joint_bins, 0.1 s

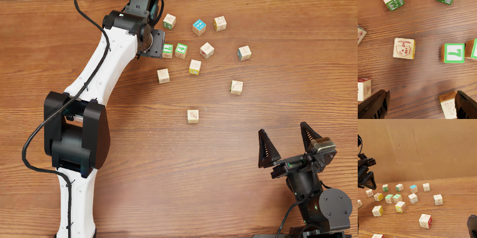R joints 4 1 2 -2 -9 13, 243 -202 213, 97 24 0, 23 -95 -20, 97. L joints -17 131 114 -50 -5 -8, 524 101 109, 41 -4 -91, -15 -99 -2, 55. Camera 29 28 909, 33 -1 -94, -2 -100 0

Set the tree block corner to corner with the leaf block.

128 128 128 128 128 128 255 132 138 140 126 130 133 147
